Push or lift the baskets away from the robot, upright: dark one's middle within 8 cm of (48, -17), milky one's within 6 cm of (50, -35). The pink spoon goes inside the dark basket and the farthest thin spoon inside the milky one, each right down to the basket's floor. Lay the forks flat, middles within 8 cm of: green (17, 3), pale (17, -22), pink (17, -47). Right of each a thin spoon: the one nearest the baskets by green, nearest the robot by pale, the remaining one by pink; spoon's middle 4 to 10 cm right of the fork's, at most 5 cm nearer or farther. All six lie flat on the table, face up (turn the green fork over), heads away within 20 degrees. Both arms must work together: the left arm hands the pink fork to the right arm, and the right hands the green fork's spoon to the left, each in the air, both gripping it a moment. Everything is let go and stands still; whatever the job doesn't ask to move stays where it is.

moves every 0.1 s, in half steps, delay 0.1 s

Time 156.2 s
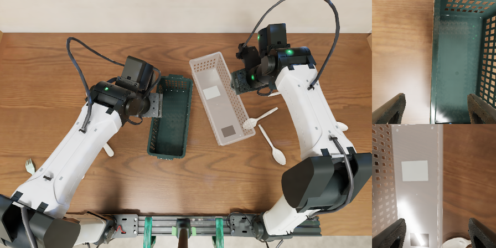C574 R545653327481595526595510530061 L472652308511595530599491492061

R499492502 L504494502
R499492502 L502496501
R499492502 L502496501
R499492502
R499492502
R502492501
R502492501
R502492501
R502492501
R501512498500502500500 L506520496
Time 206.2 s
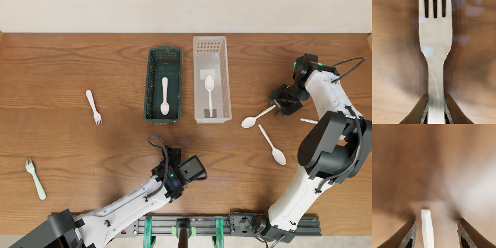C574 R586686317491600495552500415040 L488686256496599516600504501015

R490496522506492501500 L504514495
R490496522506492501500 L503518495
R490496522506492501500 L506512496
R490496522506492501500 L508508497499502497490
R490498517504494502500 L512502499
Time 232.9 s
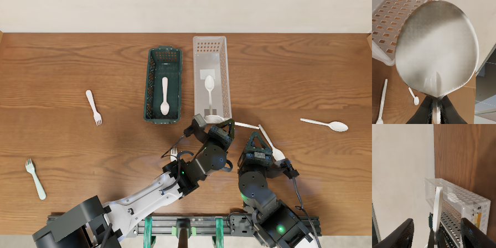C574 R549642280517537592498593463046 L536647293558529576511405528009

R544532496460514524500 L445492461489518515492
R536538503458512525500 L426504455484524519492
R528546506457508526500 L422520449480530524492
R513536506469502523500 L447516458486526516492
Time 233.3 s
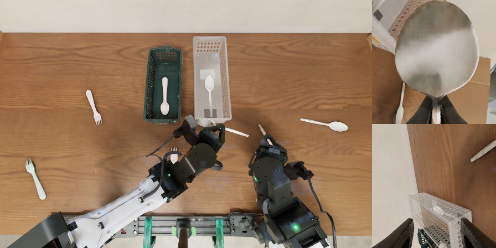C574 R558645279522557579486582445046 L527647289559542569524409535009

R514534504470504526500 L451516458486528516492
R519536502466506526500 L442528453481532522492
R516530503471506520500 L448524460485526517492
R514532502471506524500 L450516459487528514492
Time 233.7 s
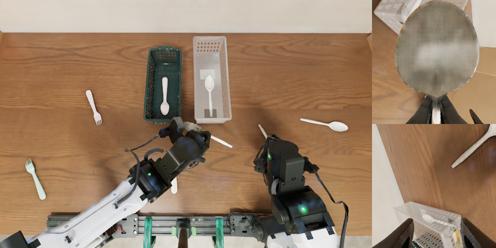C574 R562650280519572567474570433046 L517650284561556556539417541009

R522536501467508529500 L440524453482532520492
R519526502477508522500 L451520462486526516492
R514528502475508526500 L457508465490530513492
R520532500473512529500 L450508461488534516492
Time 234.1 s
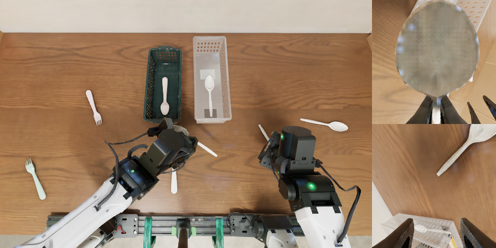C574 R566655281514583554463555425046 L507654280560568542552427544009

R530534503471516535500 L436502466487536518492
R528534502471518539500 L443484476491540516492
R525530503474520541500 L447486477491542516492
R522528504475520544500 L445498477490544517492
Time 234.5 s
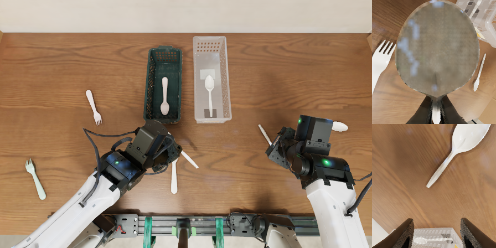C574 R572659282504592539447535423046 L494658274553582523569443546009

R522528501480522544500 L441514475489544519492
R521526503482524544500 L437524473488544521492
R511518501487518534500 L460516482494534513492
R506516501488516530500 L458516485494534513492
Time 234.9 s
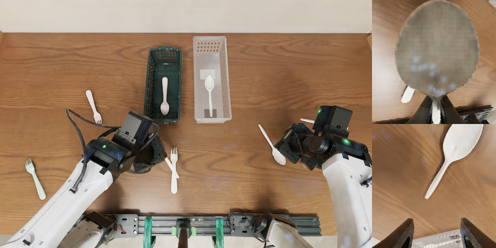C574 R578663283490595529433515427046 L483661269544590504583458538009

R507514499489518528500 L447522480489532519492
R508514497491516524500 L454520485491526516492
R506514496493516521500 L449524485492528518492
R504510495492514518500 L440530483489532524492
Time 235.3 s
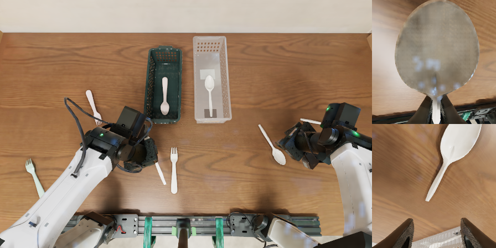C574 R579665284482595526428505431046 L475664266536593490590468529009

R503510495492512516500 L449526487493526521492
R501508494492510512500 L444532487492528523492
R499508493494510508500 L435538483488530525492
R500506491494508508500 L445534486490524522492
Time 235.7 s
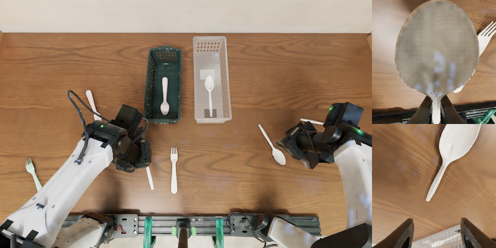C574 R580665284478594526427502432046 L467668263524595479596480518009

R500508491494508508500 L445544486488526525492
R500508491495508506500 L447550482487526527492
R500508491495508506500 L452546480486522525492
R499508488493508506500 L460546482489516519492
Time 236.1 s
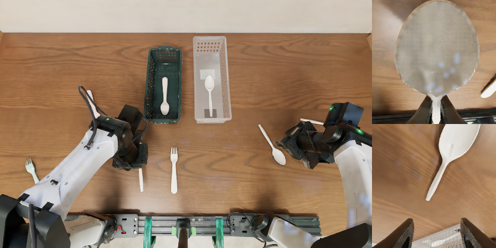C574 R580665284478594526426501432046 L461675262511595470599491507009

R498508486494508504500 L467546480491512516492
R497508483494506504500 L472550478491508516492
R497510483494506504500 L475544478491506514492
R495510482494506504500 L479530479493504510492
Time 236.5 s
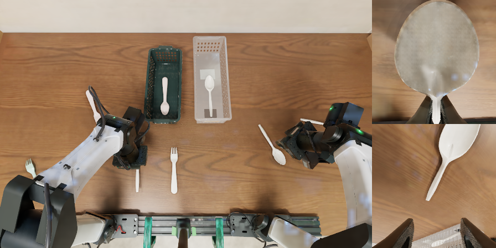C574 R580665284478594526426501432046 L458681261504594467600496501009

R495510482494506504500 L482526476494502508492
R495510482494506504500 L485526475494502508492
R496510480494506504500 L486528474492500507492
R496510480494506504500 L486524474492500507492
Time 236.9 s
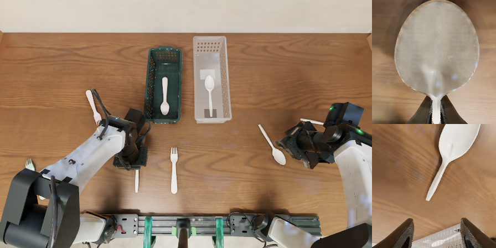C574 R580665284478594526426501432046 L457684261502594466600498500009

R496508485495506502500 L487522476495500506492
R498506486495506502500 L489512477497500505492
R498506486495506502500 L490504478
R498506486497506503500 L490502478497500505492
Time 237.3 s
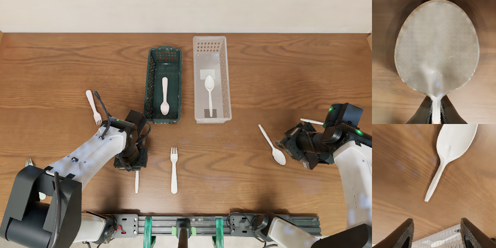C574 R579666284478594526426501432046 L456685260502594465600498500009

R497506488497506503500 L492502483
R497508488496506505500 L492502483
R497508488494506504500 L492502483
R497508488495506502500 L491502482
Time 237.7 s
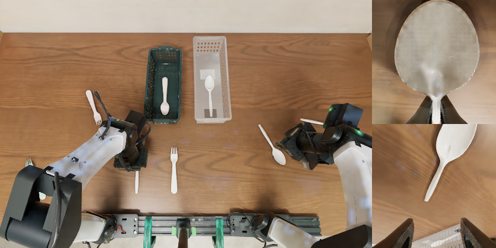C574 R579665284478594526426501433046 L456685260502594465600498500009

R499508488495506502500 L491502482
R499508488495506502500 L492502488
R497508488496506505500 L492502488
R497508488496504505500 L492502488
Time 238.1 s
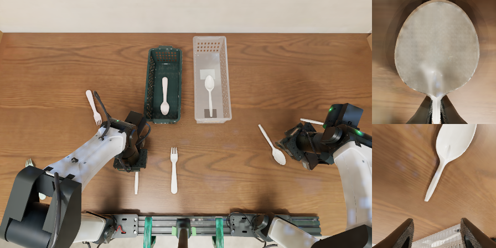C574 R579666284478594526426501433046 L456686259501594465600499500009

R497508488497504503500 L492502490
R499508488495504502500 L494502489
R498508486495504502500 L494502489
R499508488495504502500 L492502488
R499508488497504503500 L492502490
R497508488497504503500 L492502490
R497508488497504503500 L494502489
R499508488495504502500 L494502489
R499506488495504502500 L492502490
R499506488497504503500 L492502490
R498526486494504504500 L492502490500500504540
R498546481494504504500 L494502489500500504540
R497574477491506505500 L494502489500500504529
R496592472486506507500 L492502490500500504505
R496582472485506509500 L493502490
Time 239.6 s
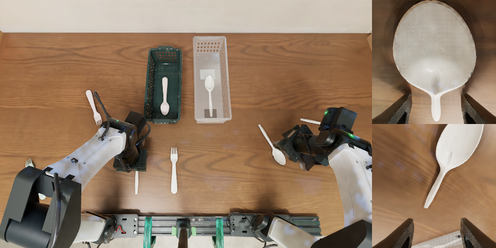C574 R579672283478594527426502433046 L456685259501594465600499500050

R497576474488506508500 L494486493
R498572479491506505500 L495468496503498503500
R497566477491504505500 L497440501506498501500
R494554475489504506500 L502418514513496500500
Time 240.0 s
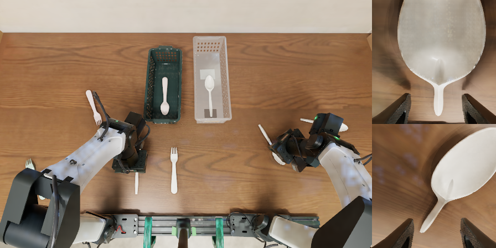C574 R579682282478594525426500433046 L455683258500593463600500500051

R497538479491504505500 L505428522516496499500
R498530481491504505500 L497430525517492501500
R498526481491504505500 L485428522514488504500
R498524481492504503500 L479418526515486505500
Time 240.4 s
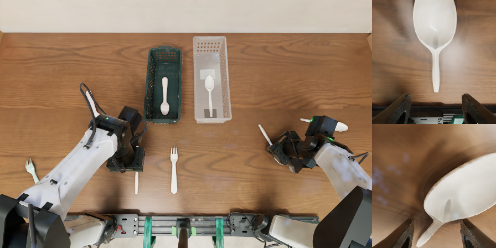C574 R579686282477594524426499433046 L456671259501595467600499500051

R498526481492504503500 L465440548516484508500
R497524479491504505500 L453464564514484509500
R495524478490504507500 L446482570509486509500
R495524478490504507500 L444500569507490508500
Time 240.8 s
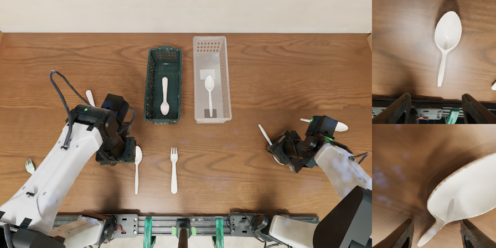C574 R579686282477594525426500433046 L451662267503597475600500509051

R495524478491504505500 L447510568506492507500
R497524479489504504500 L447514572508492506500
R497524477489504504500 L459510560508496506500
R499516484492504503500 L457506559509496504500
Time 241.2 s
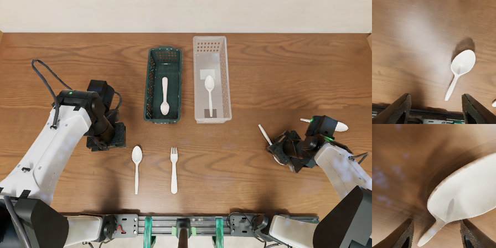C574 R579686282477594525426500433046 L443663278502598478599502516051

R501510489495504502500 L454506567511494505500
R503502495497504501500 L446508579513492506500
R502502496 L459506556508494506500
R502502496 L460506554509494504500
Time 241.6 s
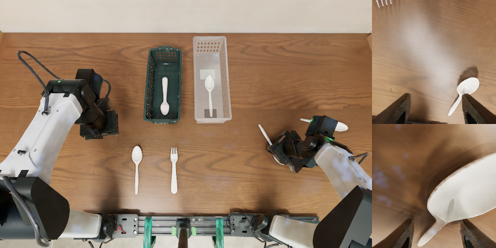C574 R579686282477594525426500433046 L436664288502599483598502520051

R502502496 L454504562511492505500
R502502496 L443506575513490506500
R503502495 L459506551508494506500
R502502496 L459506551506494505500
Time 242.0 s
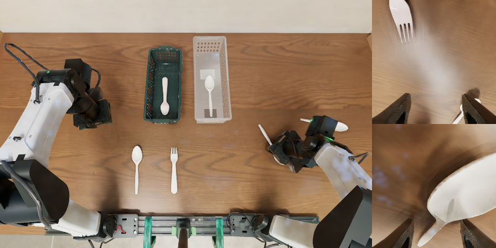C574 R579686282477594525425500433046 L429665298501599489597501525051

R502502496 L456506561509492504500
R502502496 L444508573511488505500
R502502496 L458508549507492503500
R502502496 L459508551507492503500
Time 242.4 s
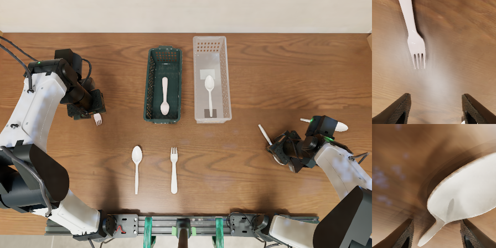C574 R579686282477594525425500433046 L423666307501600494595501530051

R502502496 L454506560509492504500
R502502496 L445508571511488505500
R502502496 L441512570509486504500
R503502497 L441512570507486503500
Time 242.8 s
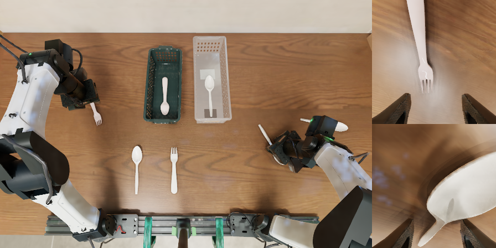C574 R579686282477594525425499434046 L416666317500600500594500535051

L446512563505486503500
L454512552504486502500
L461512541503488503500
L468510536503488503500
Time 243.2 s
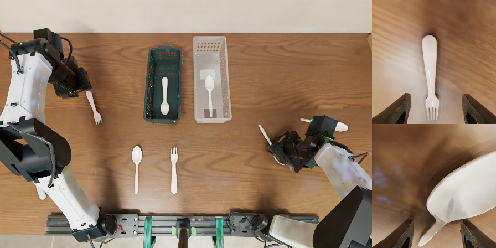C574 R579686282477594525425499434046 L408668329499600505592499539051

L472510527502490501500
L480508515499490502500
L482510511499490502500
L483510512499492502500
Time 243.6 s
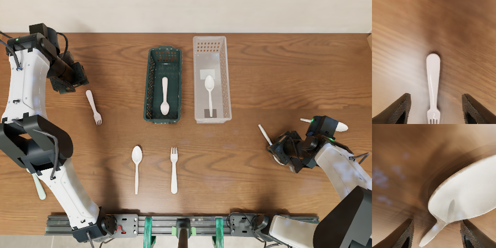C574 R579686282478594525424499434046 L405668333498600507591499541051

L483510514499492502500
L482512509499492502500
L489506506500492500500
L497500501500494500500
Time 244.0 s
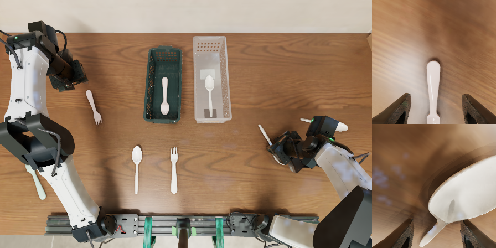C574 R579686282478594525424499435046 L404668335498600508591499542051

L499498502
hold
hold
hold
hold
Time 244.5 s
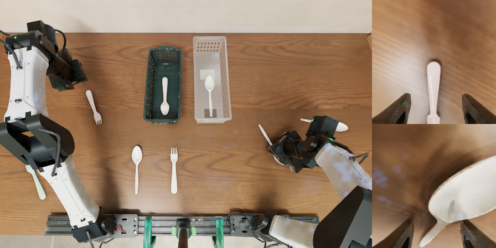C574 R579686282478594525424499435046 L404668336498600508591499542051

hold
L500506500
L501506498
L501506498
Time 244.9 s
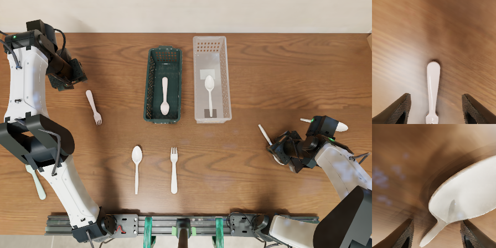C574 R579686282478594525424499435046 L404667336498600509590498544051

L501504498
L501506498
L501504498
L501506498
L501504498
R498500499500500500460 L503524493496502498500
R498500499500500500460 L504544486493504497500
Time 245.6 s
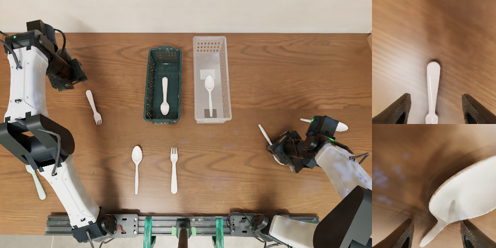C574 R580686282478594525424499435034 L404667336498600509590498545051

R498500499499500502477 L508572477485506495500
R498500499500500500491 L509586476480506495500
R498500499500500500492 L508588477480506495500
R498500499500500500492 L508592477480508495500
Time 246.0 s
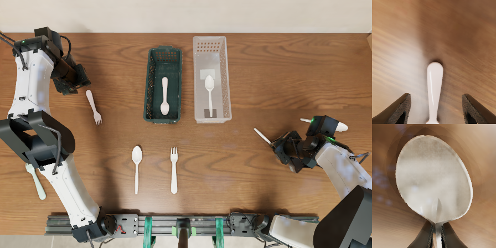C574 R579686282477594525424499435009 L404676334499600503589500545051

L508588482485508495500
R502472505503500499492 L506568487491508496500
R505442509505500498492 L507554485493508497500
R510418520511500494492 L506540487495508497500
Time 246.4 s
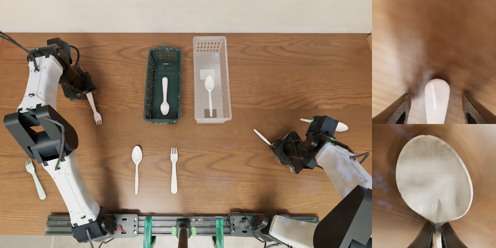C574 R579685281476595521424496435009 L404686332501600497590501544051

R514424531519500491492 L507540485495506497500
R510428527519500493492 L508542484492506498500
R503438512511500496492 L508544482490506498500
R503436512511500496492 L508544482490506498500
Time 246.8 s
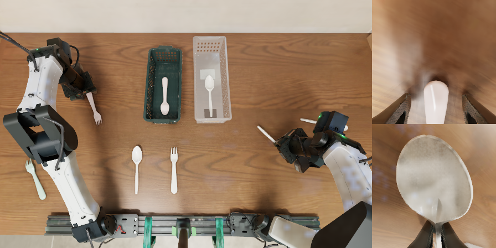C574 R580677282477595523424498435009 L404686333501600498590500543051

R505436518513500495492 L508546482492506498500
R504448515512500497492 L508546482492506498500
R501468512510500498492 L508540484492504498500
R500480509507500499492 L505534485492504498500
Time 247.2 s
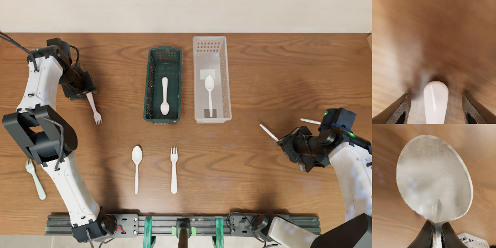C574 R580671282478595524424498435009 L404686333501600499590500543051

R499486506507500499492 L503528488494504499500
R498490504504500500492 L504522491496504498500
R497494503 L503518493
R496498500504500502492 L503512495
R496498500 L503512495
R494498499 L503512497
R494498499 L503512497
R494498499 L503512497
R494498499 L503512497
R494498499 L503512497
R495498497 L502512496
R497496501 L502512496
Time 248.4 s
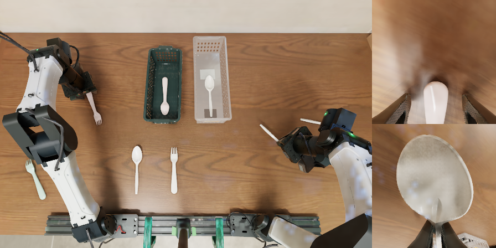C574 R580672282477595523424498435009 L404686333500600499590500543051

R499494502 L503512497
R498494504 L503512497
R498494504 L502512496
R498494504 L503512497
R498494504 L503512497
R493494501503494499492 L503512497500504500460
R485494500502488501492 L502512496500504500460
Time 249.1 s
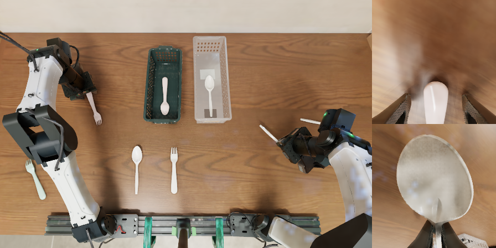C574 R580672281477595523424498435009 L404686333500600499590500543040

R470494493502476501492 L503514493498504499471
R459494488502468501492 L503512493496504498481
R445494486504454502492 L503512493496504498481
R439494485505446503492 L503512493498504499481
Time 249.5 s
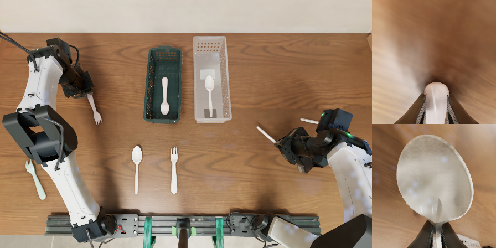C574 R577672280475595521429497430009 L404686333500600499590500543020

R440494486505446503492 L503482497
R445494486505448503492 L503452499502504501490
R452492489506454501492 L501432507506504501490
R452492489506454501492 L499418511512504503490
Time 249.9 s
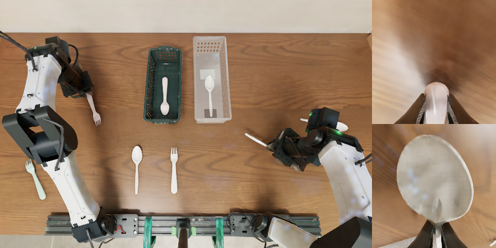C574 R569672278470594514447496415009 L404683332501600498590500543020

R450494488504452500492 L499404511515504505490
R457494489504456502492 L498406508515504505490
R453494487504452502492 L499416511517504506490
R449494487504448502492 L499432511515504505490
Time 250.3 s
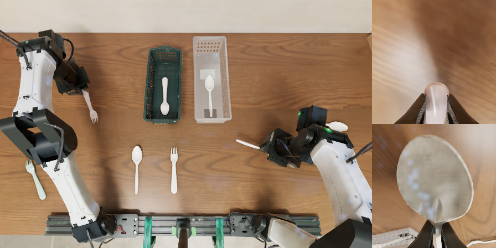C574 R563672276467594508465496407009 L404676333500600499590500543020

R441496488506442501492 L499450506512504503490
R443496489506442501492 L499460506510504502490
R443496489504440502492 L502480501505504503490
R445496490504440502492 L502498496500504500490
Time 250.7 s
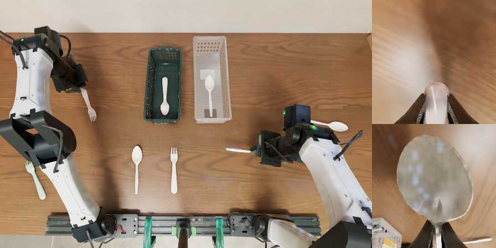C574 R554672273466594500490496401009 L404673333500600501590500543020

R445496495504440502492 L503498495
R445494499504440502492 L503496495
R445494501504440500492 L502496496
R446496502506440501492 L502496496
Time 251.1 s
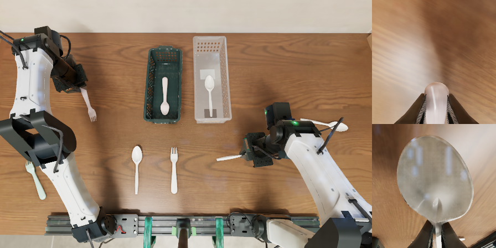C574 R546672270466594489518495402009 L404673333500600501590500543020

R448496498506440501492 L501496498
R447496495504442500492 L501496498
R448496494504440500492 L503496499
R448498494504440500492 L503496499
